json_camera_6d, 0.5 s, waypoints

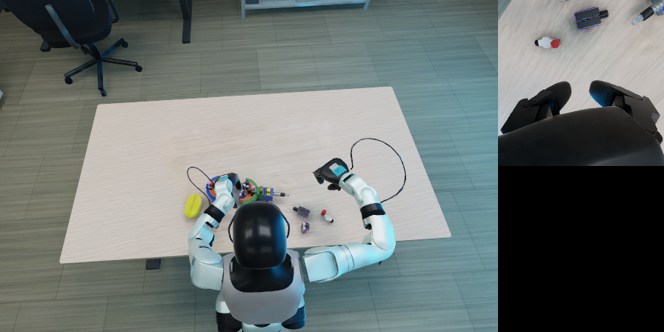R 273 65 1016, 2 48 88, -75 -58 33, 21, tips -11 68 125, -10 96 123, -47 42 56. L -43 120 1120, 40 72 56, 12 -65 75, 85, tips 18 30 126, 19 130 131, 46 40 54. Camera 1105, -2 -47 -88
{"right": {"position": [0.273, 0.065, 1.016], "rotation": [-0.665, 0.661, -0.348, -0.747, -0.579, 0.328], "gripper": 0.021, "thumb": [-0.011, 0.068, 0.125], "index": [-0.010, 0.096, 0.123], "middle": [-0.047, 0.042, 0.056]}, "left": {"position": [-0.043, 0.120, 1.120], "rotation": [-0.907, 0.240, 0.346, 0.116, -0.647, 0.753], "gripper": 0.085, "thumb": [0.018, 0.030, 0.126], "index": [0.019, 0.130, 0.131], "middle": [0.046, 0.040, 0.054]}}

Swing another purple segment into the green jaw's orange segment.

{"right": {"position": [0.273, 0.066, 1.016], "rotation": [-0.665, 0.660, -0.349, -0.747, -0.579, 0.328], "gripper": 0.025, "thumb": [-0.011, 0.069, 0.125], "index": [-0.010, 0.095, 0.123], "middle": [-0.047, 0.042, 0.055]}, "left": {"position": [-0.044, 0.131, 1.116], "rotation": [-0.915, 0.243, 0.321, 0.090, -0.654, 0.751], "gripper": 0.090, "thumb": [0.017, 0.031, 0.126], "index": [0.019, 0.129, 0.131], "middle": [0.046, 0.040, 0.054]}}
